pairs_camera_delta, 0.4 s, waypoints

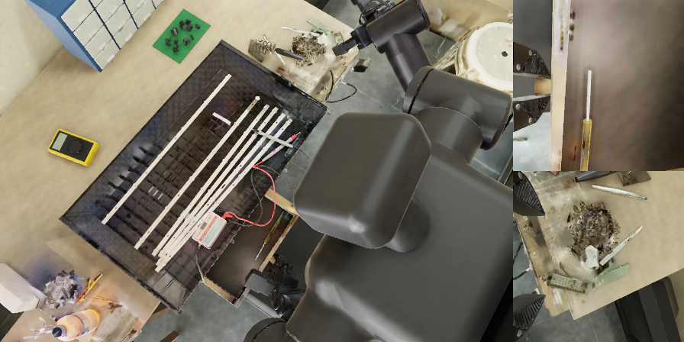R 275 -394 1178, -23 -10 97, 81 -57 14, 88. L 60 291 1230, -13 -28 95, 52 -84 -18, 23. Camera 1173, 0 -24 -97

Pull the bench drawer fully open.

R: position x=+23 y=-28 z=+46 rotation rx=+0.5 ry=+3.3 rz=+17.4 grip=-31 | L: position x=+54 y=+37 z=-8 rotation rx=-0.4 ry=+0.7 rz=+0.7 grip=-23
